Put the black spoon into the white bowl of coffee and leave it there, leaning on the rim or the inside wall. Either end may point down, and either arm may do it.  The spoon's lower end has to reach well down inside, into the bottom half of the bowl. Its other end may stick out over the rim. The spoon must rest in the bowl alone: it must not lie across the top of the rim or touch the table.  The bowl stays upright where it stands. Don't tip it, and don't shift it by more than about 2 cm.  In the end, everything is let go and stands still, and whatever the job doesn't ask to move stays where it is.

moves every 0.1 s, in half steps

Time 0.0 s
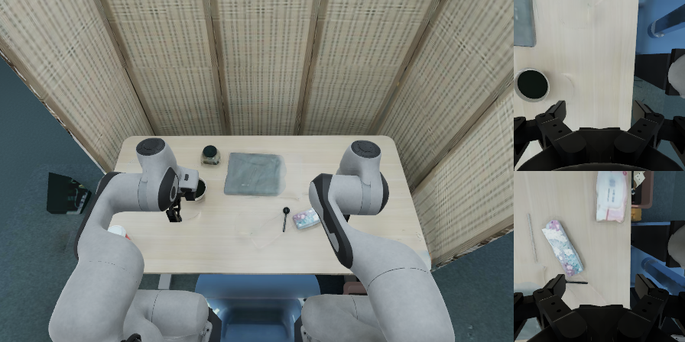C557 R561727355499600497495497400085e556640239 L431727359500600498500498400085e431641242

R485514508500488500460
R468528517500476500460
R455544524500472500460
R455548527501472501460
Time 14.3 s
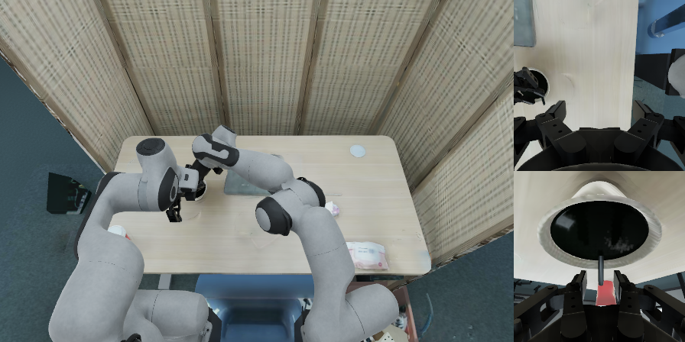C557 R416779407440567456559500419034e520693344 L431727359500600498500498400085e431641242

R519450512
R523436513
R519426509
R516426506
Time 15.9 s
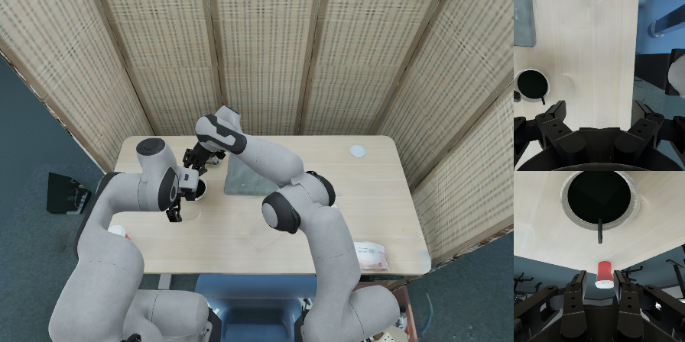C557 R421757410440567456559500419034e524683342 L431727359500600498500498400085e431641242

hold
hold
hold
hold
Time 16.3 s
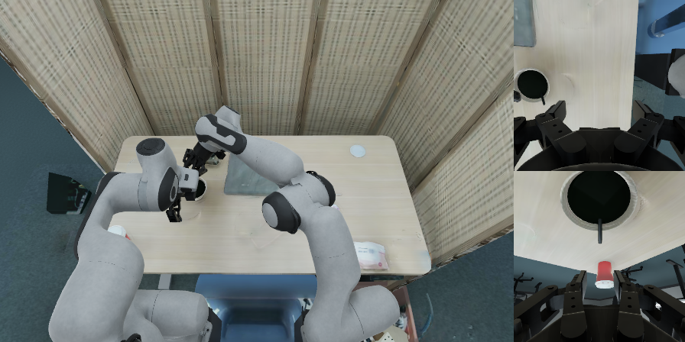C557 R421757410440567456559500419034e524683342 L431727359500600498500498400085e431641242

hold
hold
hold
hold
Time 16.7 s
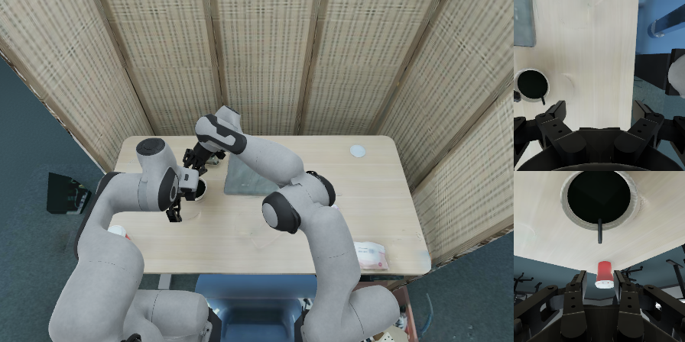C557 R421757410440567456559500419034e524683342 L431727359500600498500498400085e431641242

done
